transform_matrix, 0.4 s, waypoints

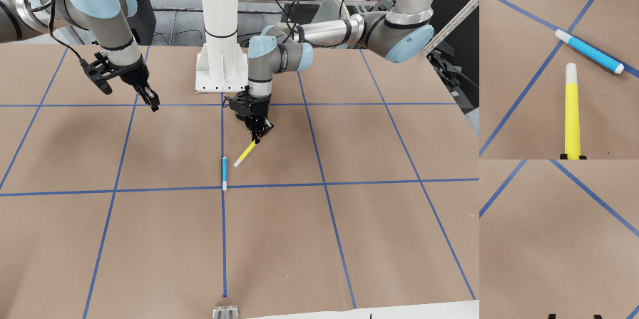R 361 -232 196, 0 -1 -100, -76 -64 1, 40. L 442 123 89, 45 1 -89, -72 -58 -37, 15. Camera 802 9 703, -41 7 -91, 6 100 5
right matrix: 0.644 -0.765 -0.003 0.361 -0.765 -0.644 -0.006 -0.232 0.003 0.006 -1.000 0.196; gripper: 0.040
left matrix: 0.525 -0.721 0.452 0.442 -0.812 -0.584 0.010 0.123 0.257 -0.373 -0.892 0.089; gripper: 0.015

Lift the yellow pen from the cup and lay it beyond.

right matrix: 0.644 -0.765 -0.003 0.361 -0.765 -0.644 -0.006 -0.231 0.003 0.006 -1.000 0.196
left matrix: 0.784 -0.346 0.515 0.469 -0.404 -0.915 0.001 0.160 0.471 -0.208 -0.857 0.053; gripper: 0.000
